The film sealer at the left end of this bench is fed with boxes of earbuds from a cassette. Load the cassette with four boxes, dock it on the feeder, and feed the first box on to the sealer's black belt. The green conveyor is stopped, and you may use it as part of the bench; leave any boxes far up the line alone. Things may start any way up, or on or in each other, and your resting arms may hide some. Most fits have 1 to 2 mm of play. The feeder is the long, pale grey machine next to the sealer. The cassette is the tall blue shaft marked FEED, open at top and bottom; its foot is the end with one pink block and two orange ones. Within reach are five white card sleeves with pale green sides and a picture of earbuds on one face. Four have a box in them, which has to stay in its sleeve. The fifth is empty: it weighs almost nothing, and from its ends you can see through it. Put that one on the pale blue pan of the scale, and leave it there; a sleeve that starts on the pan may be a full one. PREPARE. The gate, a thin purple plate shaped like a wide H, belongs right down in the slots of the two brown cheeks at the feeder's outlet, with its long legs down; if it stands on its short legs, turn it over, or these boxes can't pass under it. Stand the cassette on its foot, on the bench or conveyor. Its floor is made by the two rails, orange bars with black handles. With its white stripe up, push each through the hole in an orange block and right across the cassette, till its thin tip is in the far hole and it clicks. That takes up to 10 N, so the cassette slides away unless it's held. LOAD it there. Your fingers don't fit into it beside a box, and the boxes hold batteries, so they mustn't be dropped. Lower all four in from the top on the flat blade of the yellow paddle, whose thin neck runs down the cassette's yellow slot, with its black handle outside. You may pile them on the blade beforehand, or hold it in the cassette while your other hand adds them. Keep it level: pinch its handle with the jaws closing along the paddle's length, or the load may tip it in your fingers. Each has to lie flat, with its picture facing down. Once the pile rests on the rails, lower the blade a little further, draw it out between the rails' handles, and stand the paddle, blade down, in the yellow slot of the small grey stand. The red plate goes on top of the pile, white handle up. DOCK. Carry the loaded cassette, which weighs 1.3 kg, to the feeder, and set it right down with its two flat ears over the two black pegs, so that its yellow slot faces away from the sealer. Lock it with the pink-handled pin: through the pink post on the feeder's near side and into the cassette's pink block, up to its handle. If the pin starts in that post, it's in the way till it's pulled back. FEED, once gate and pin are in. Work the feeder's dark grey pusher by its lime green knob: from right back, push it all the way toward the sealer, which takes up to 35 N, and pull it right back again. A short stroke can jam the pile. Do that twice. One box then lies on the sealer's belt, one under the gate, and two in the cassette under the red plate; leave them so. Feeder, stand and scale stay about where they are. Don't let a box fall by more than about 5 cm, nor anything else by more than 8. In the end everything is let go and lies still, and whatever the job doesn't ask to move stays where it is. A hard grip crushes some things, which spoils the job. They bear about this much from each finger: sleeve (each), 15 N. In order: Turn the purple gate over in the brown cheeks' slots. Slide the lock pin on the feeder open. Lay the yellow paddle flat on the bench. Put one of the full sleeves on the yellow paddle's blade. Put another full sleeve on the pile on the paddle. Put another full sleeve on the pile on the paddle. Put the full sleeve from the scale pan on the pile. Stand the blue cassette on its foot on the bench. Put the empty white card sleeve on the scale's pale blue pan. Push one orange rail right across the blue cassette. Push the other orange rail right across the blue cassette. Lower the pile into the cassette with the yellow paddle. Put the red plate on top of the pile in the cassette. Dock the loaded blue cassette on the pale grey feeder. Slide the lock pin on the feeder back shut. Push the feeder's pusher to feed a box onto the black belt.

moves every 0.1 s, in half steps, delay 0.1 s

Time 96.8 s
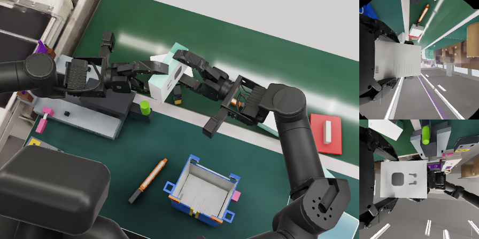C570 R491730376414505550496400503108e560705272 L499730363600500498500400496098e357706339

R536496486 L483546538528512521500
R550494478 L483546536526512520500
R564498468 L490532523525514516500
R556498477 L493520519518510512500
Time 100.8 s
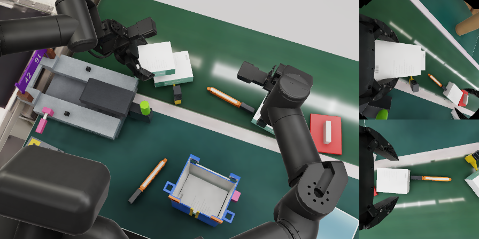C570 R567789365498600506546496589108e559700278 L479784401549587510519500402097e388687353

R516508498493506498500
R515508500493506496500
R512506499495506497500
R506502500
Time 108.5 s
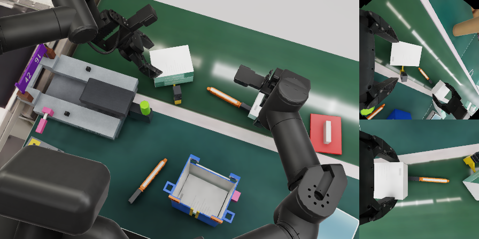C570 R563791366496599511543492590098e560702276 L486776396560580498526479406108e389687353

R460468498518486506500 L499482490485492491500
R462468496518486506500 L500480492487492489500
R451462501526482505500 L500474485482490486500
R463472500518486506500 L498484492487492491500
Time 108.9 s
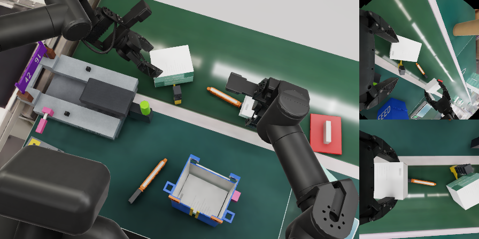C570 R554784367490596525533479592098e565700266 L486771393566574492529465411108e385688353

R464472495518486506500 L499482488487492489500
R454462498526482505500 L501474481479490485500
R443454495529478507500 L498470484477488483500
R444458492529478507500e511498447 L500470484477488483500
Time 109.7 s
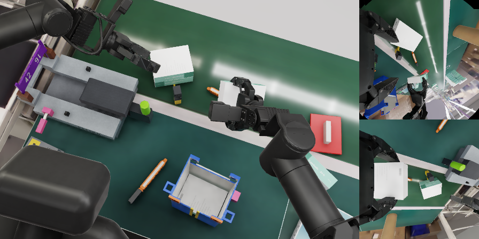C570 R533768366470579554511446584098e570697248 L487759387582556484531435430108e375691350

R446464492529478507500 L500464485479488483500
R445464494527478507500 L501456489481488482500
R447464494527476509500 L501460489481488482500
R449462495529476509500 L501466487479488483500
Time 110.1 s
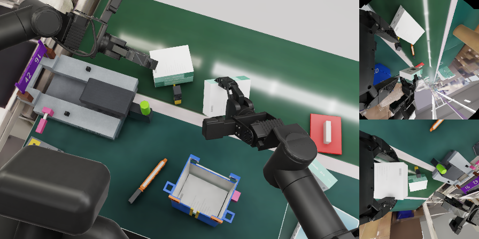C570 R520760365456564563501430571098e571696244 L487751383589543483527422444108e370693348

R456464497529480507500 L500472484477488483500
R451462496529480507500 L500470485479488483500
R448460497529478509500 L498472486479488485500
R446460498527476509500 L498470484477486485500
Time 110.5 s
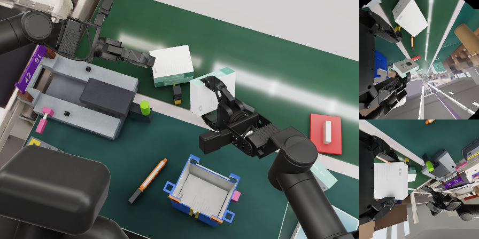C570 R510752365443547567495416554098e570697244 L487745379594529484521411460108e364696346

R448460499527478509500 L498470484477486483500
R449456501529478509500 L498472484479488483500
R447454502529478509500e486532526 L500472484479488483500
R447454504529478509500e484534531 L500470484477488483500
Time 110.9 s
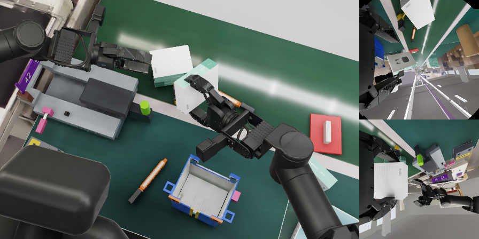C570 R499744364429530564493407535098e569701248 L487738376598516489513404477108e359699343

R451456503527480509500 L498474484479488485500
R459462503525482508500 L497480488482490488500
R468464504520486505500 L497482490485492491500
R474470505516490504500 L498486494490492492500
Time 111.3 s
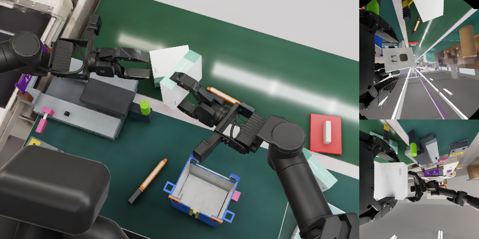C570 R489737364419515557494402517098e566706254 L487733372600504494504400491108e355701339

R478472504513492503500 L499488496492494494500
R482478503511494503500 L497492497493496496500
R486480504509494502500 L498492501495496495500
R488486503507496502500 L499494502497494497500
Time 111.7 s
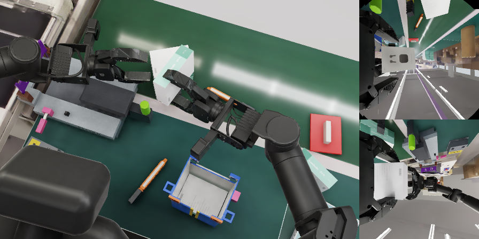C570 R485733364416508553495400508098e565708257 L487730371600500497500400498108e353702338

R491484505507496502500 L498496501497496497500
R490486503507496502500 L498494501495496497500
R490484503507496502500 L498496501495496497500
R492486502506496500500 L498496501
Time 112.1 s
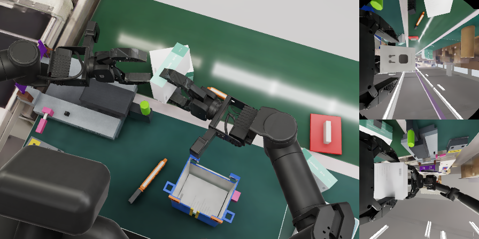C570 R483731364414505551496400504098e564709259 L488729370600497499497400501108e352702337

R496490501 L499498502
R501492502 L498500507
R501494502 L498502507
R501494502 L498502507
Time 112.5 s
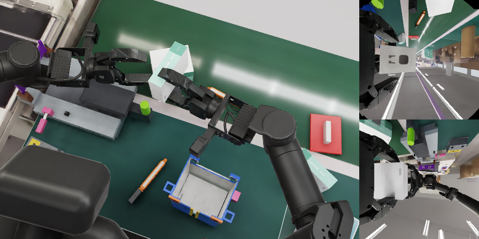C570 R482730364414505550496400502098e564709260 L488729370600497499497400502108e352702337

R501494502 L499500504
L499500504
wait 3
L504500501
L511498501
L516498500
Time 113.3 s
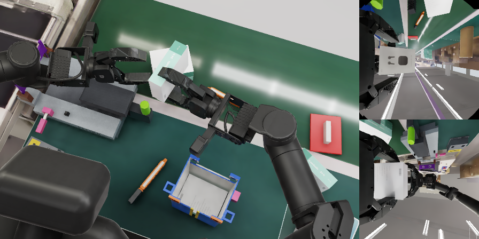C570 R482729364414504550496400502098e564709260 L488729370600497500497400501108e352703337

L516496500499498498500
L515496502
L516496498
L512498497
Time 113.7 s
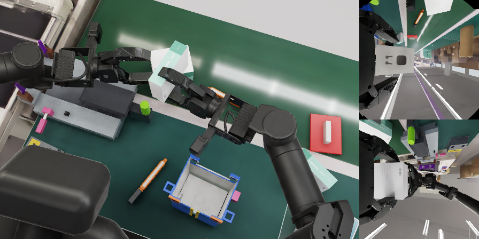C570 R482729364414504550496400502098e564709260 L490729371600497501497400501108e353703338

L511496501
L513496503501500498500
L515494502
L515494502
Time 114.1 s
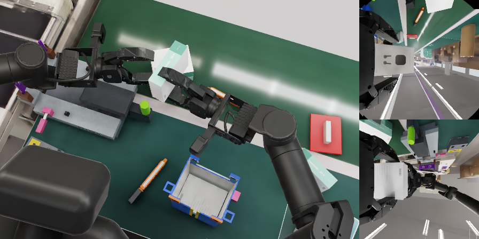C570 R482729364414504550496400502098e564709260 L493728371600496501496400501108e355704338

L515494502
L515492502
L515492502
L515492502502500499500
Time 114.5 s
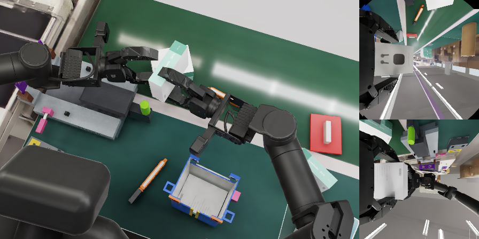C570 R482729364414504550496400502098e564709260 L495727371600496501496400501108e357705339

L515494502
L513494503
L513496501
L515498500
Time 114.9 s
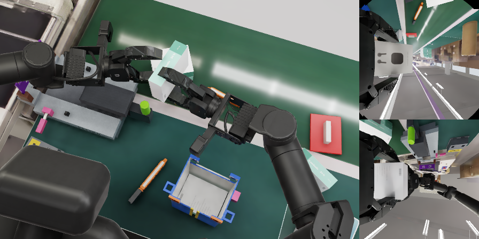C570 R482729364414504550496400502098e564709260 L498727371600496501496400500108e359705340

L516500498
L516502498
L514504498
L514504496
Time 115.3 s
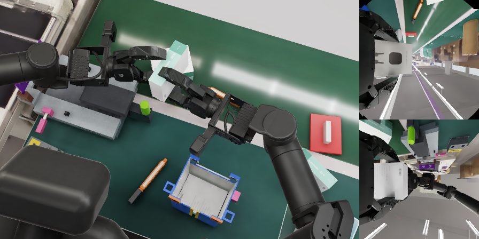C570 R482729364414504550496400502098e564709260 L500727371600495501495400500108e361706341

L515506496
L515506496498502501500
L514506496
L507504496
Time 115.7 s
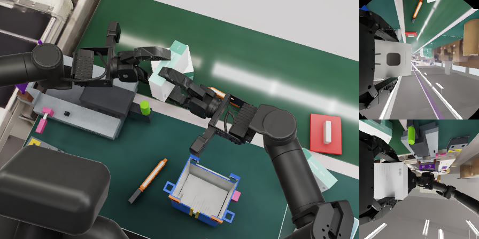C570 R482729364414504550496400502098e564709260 L503727371600495501495400501108e363706341

L502502493
L501502496
L501502496
L501500496
L501500496
L501500496
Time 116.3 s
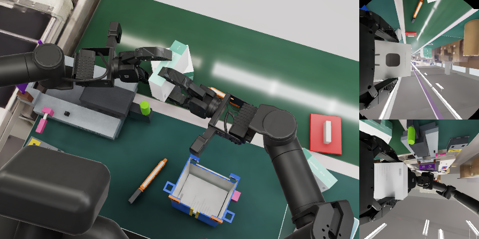C570 R482729364414504550496400502098e564709260 L503728371600495501495400501108e363707342

hold
hold
L502500499500500500495
L502500499500500500495
L500500500500500500495
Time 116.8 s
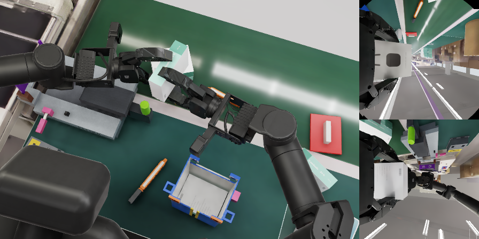C570 R482729364414504550496400502098e564709260 L503728370600495500495400501107e363707342

L500500500500500500492
L500500500500500500492
L500500500500500500492
L500500500500500500494
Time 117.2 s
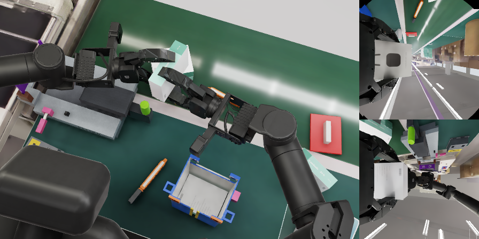C570 R482729364414504550496400502098e564709260 L503728370600495500495400501099e363707342

hold
hold
hold
L500500500500500500506
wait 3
R502504499498500501514
R503506497498502501511
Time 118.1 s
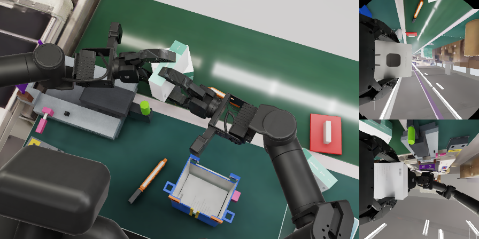C570 R482729364414504550496400502098e564709260 L503728370600496500496400501098e363707342

R514506492499502498510
R525504485499500498505
R531502484 L499500498
R531502485 L499502496
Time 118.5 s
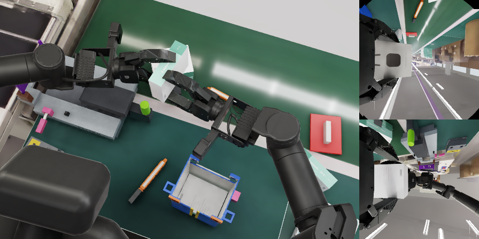C570 R485730362414504550497400502109e565707258 L503728370600496500496400501098e363706342

R546502477 L497516503510506508500
R562502469 L495528512521510515500
R553504475 L496518516518508514500
R553516480488510501500 L497516513518508514500
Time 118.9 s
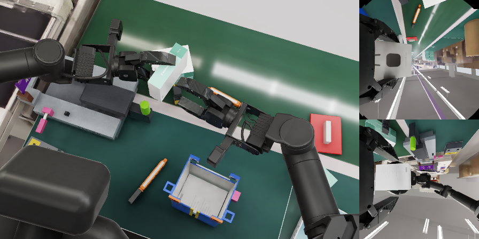C570 R493729357413504550497400502109e567704253 L503732371600502496502400493098e364705343

R557528474476516504500 L497524511521510515500
R550530476478514502500 L497518513518508512500
R547530475478514502500 L495518512518508512500
R555530475474516503500 L495524512523510515500
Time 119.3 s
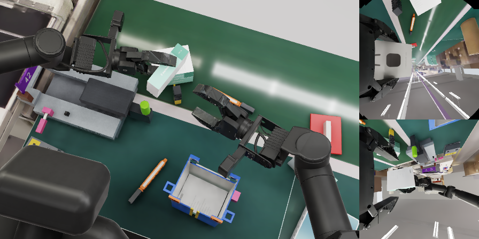C570 R503732353418509557500401515109e569700246 L502736373599513491511403479098e367702345

R550530476480514501500 L497518511518508512500
R550528476480514501500 L497516513518510512500
R557530472474516503500 L495524514521512515500
R550528476478514502500 L497516513518508512500
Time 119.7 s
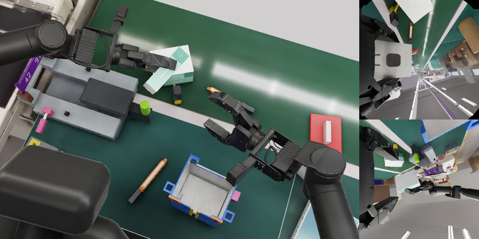C570 R514737349424516563505405530109e571695239 L501741375596524486518408465098e370698347

R547528475480514501500 L497516511518508512500
R557530472474516503500 L495524512521510515500
R552528476478514502500 L497516513518508512500
R552526478480514503500 L497514513520510513500
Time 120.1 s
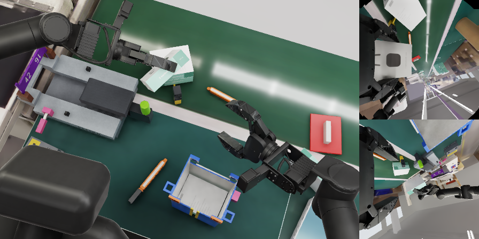C570 R524742345430525568511411544109e572689233 L499746377592536484524416452098e373695349

R560528476474516505500 L496522516523512517500
R548522479482512501500 L499512513517508510500
R548522477482514501500 L497514513517508510500
R555528475474518505500 L493526514521510515500
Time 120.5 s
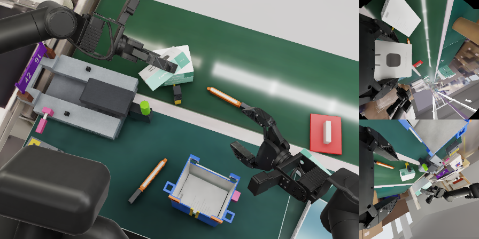C570 R534745341436532570518418555109e572685229 L499750380587546484528426439098e377692351

R550528476478514502500 L499516511518508512500
R549528474480512501500 L499516511518508512500
R559530472474516503500 L495524514523510515500
R553526475478514502500 L496518509518510512500
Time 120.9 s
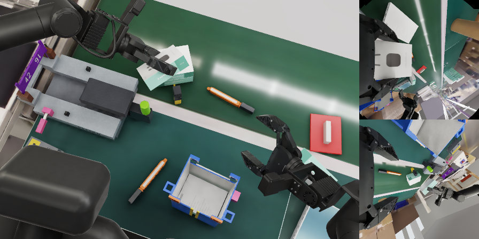C570 R543750337442542570527429565109e572681225 L497755383581557486530438428098e380689352

R550524476480514501500 L496518509518510514500
R559530472476518502500 L493524514521510517500
R549526474480514503500 L499518511518508512500
R549526474478512504500 L497518511518508512500
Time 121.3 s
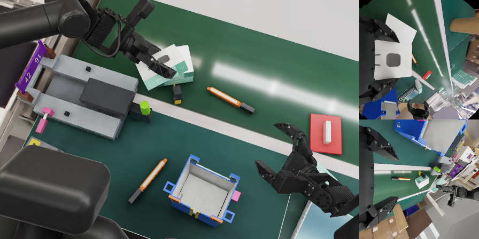C570 R554755332449551569536440571109e571678223 L496759385574566489531452418098e384686353

R559528472474516503500 L493526514523510515500
R552522476480514501500 L498518509518510512500
R549522474480514501500 L498518509518510512500
R559528472474518503500 L495524514521510515500
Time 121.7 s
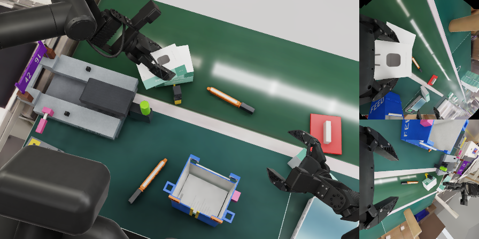C570 R564759328454560565545452576109e571676221 L495764387567574494529466411098e387684353

R552522476480514501500 L496520509518508514500
R550520478480514503500 L498520507518510514500
R559526474476516504500e502490508 L495522512521512515500
R551520480480514501500e502492508 L496518509516510512500
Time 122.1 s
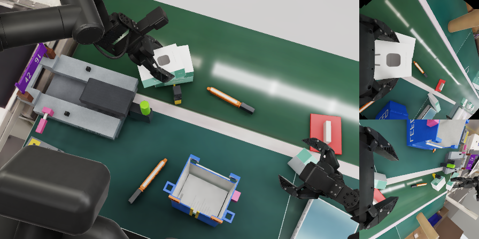C570 R574764323458569560554466577109e571674221 L494769390559581500526482405098e391683353

R551524474478514502500 L497520511518508514500
R557526472476516504500 L493526514523510517500
R551518482482514503500 L496520507518510512500
R547516483482512503500 L499508502508504506500
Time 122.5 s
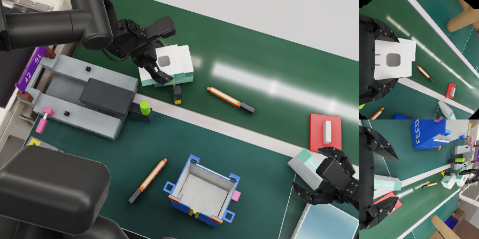C570 R584769318463577552563480575109e571674222 L493773392551586508520497402098e395682353

R549518481480514503500
R549516483482514501500
R527508493490508501500
R524506496492506500500
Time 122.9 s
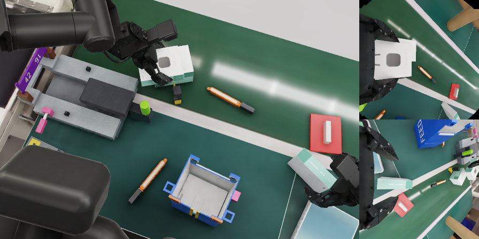C570 R593773314465582545570491571109e571677224 L493774392549587509519500402098e396681353

R525508491490506501500
R527508491490506501500
R521506492492506502500
R517504495494504502500
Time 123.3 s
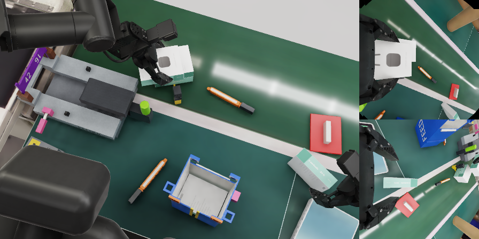C570 R597775312466585541573496569109e572679225 L493774393549587510519500402098e396681353

R515504496496504499500
R515504496496504499500
R515504494496504499500
R514504496496504499500
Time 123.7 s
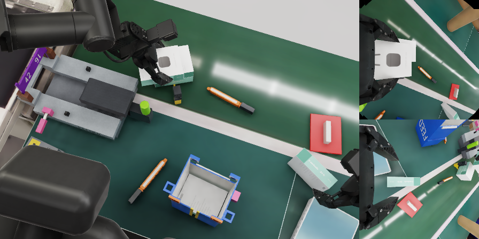C570 R600776311467586539575499567109e572680226 L493774393549587510519500402098e396681353

R510502497
R506500498
hold
hold
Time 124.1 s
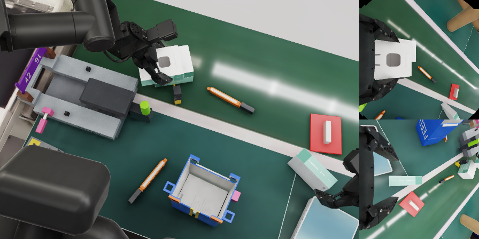C570 R601776310467587538576500565109e572681226 L493774393549587510519500402098e396681353

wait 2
L513520517
L523536531498500501500
L523542531
L518534528
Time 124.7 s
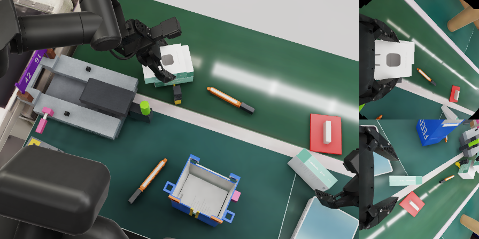C570 R601776310467587538575500566109e572681226 L496778396549587509519499402098e402684353

L517526524
L515522519
L512518515
L510514514
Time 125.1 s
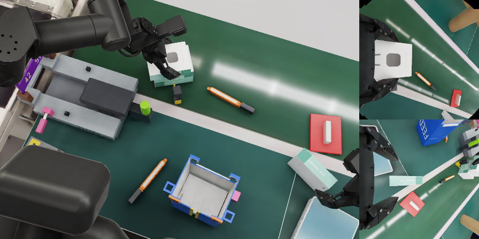C570 R601776310467587538575500566109e572681226 L499782401549587509520499402098e409687351

L509512510
L506510509
L506510507
L506506509
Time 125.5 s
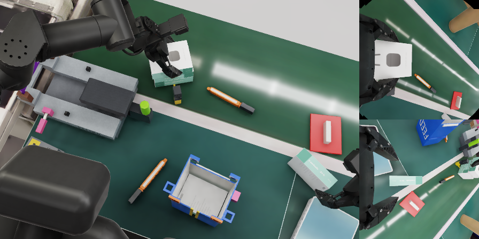C570 R601776310467587538575500566109e572681226 L500784403549587509520499402098e413689350

L509502510501502498500
L506500507e499514498
Le496512499
L501504496
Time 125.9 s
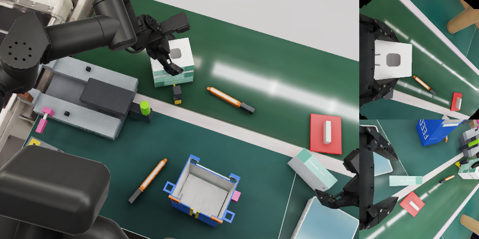C570 R601776310467587538575500566109e572681226 L501784406549587510519501402098e415691349

L499504496
hold
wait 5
R478478504505498505495 L501486504
R458454507513494509495 L502470508502500499500
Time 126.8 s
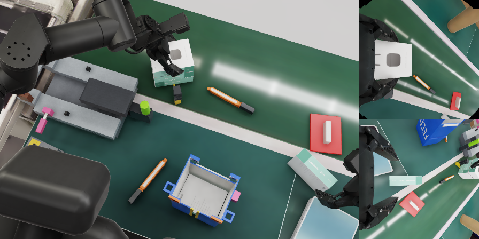C570 R601775311467586538575500566108e572680226 L501784405549586509519499402098e414691349

R451448503513494509495 L503460512
R450454499513494509492 L502464508
R447454502515494509492 L503472503
R445454504515494509492 L502476501
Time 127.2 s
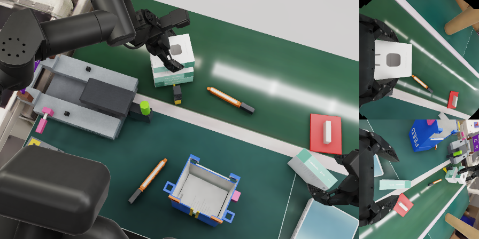C570 R591764313460579546572497569101e571672222 L501779406550586510519500402098e413688350

R465474499508496506492 L501484502
R466476503512496505492 L500484500
R453464509516496506492 L498482501
R442456509519494507492 L501476502
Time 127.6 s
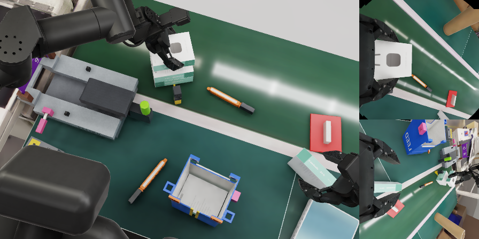C570 R583757314455573552570493571092e569667219 L501776406550586510519500402098e412686350

R464474503512496505492 L501482502
R462480504511496503492 L494486491498504501500e483498505
R447470512518496506492 L485486481494506502500e477496506
R435462513520494507492 L483484476492508500500
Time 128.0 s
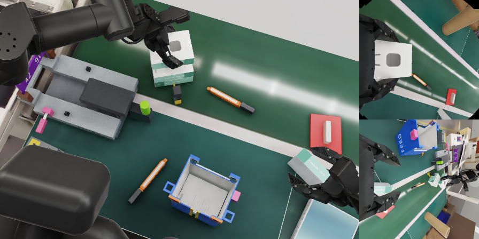C570 R576751316452566557568488572083e568664217 L501773405549587509517500402098e411685351

R462482504511496503492 L490488486496506501500
R458484507513494503492 L488486485496506501500
R443478513519492503492 L481484474492510502500
R431474514522492505492 L475482469490510503500
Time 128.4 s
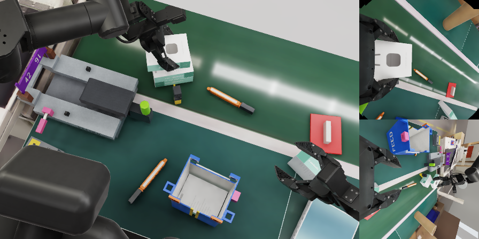C570 R566745318448558563566480573074e567662216 L498770401549587503513496401098e407683352

R431478514522492505492 L476480471490510503500
R430482517522490505492 L477482469490512501500
R427484520522488506492 L478482471490512501500
R427486522522488505492 L478480471490512501500
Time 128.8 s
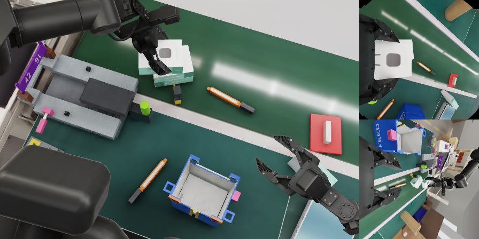C570 R551739323442544568561468573063e568664216 L493767393548587490504487401098e402680353

R428490523522488505493 L480478470492512500500
R432490524522490505500 L482478472492512500500
R432494526521488503500 L482480470490512501500
R429494527523486502500 L482480470490512501500
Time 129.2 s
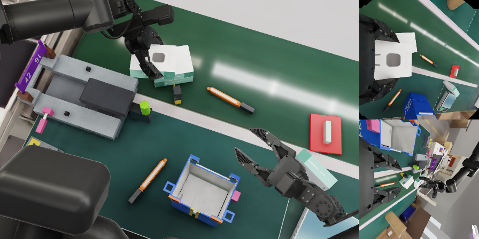C570 R537737327435532569555457572056e570671219 L488763387546586480496479402098e398677353

R435494530523488502500 L480480472492510500500
R437498529521488503500 L480480472492512500500
R434500530521488503500 L480480470490512501500
R432502531521488503500 L480482470492512500500
